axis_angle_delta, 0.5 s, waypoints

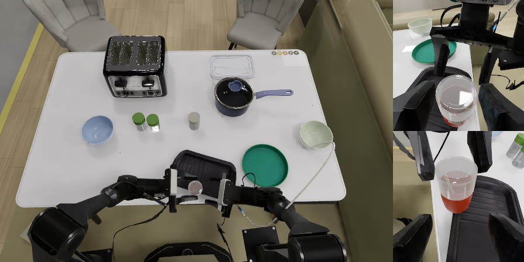R 214 -115 98, 29 79 -54, 96 -23 17, 63. L 218 -54 132, 2 -93 -37, -99 4 -15, 46. Camera 5 -46 975, 45 -3 -89, -6 -100 1

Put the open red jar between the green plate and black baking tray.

right position: 1.0 4.6 -1.6; rotation: -0.25 -0.40 0.88 0.3; gripper: 6.4
left gripper: 0.2
